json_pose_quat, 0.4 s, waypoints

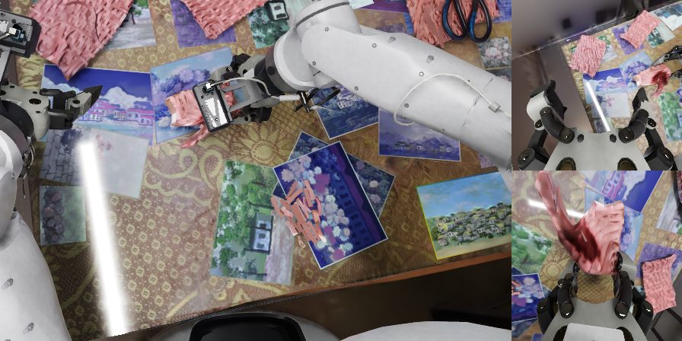R 475 103 43, 0 45 -89, 91 36 18, 62. L 450 351 188, 76 -20 -61, -25 -97 1, 121. Camera 160 210 864, 23 -17 -96, -5 -98 17
{"right": {"position": [0.475, 0.103, 0.043], "rotation": [0.128, -0.529, -0.816, -0.196], "gripper": 0.062}, "left": {"position": [0.450, 0.351, 0.188], "rotation": [0.057, 0.892, -0.110, 0.435], "gripper": 0.121}}

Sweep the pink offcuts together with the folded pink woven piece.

{"right": {"position": [0.509, 0.113, 0.046], "rotation": [0.096, -0.645, -0.723, -0.225], "gripper": 0.056}}
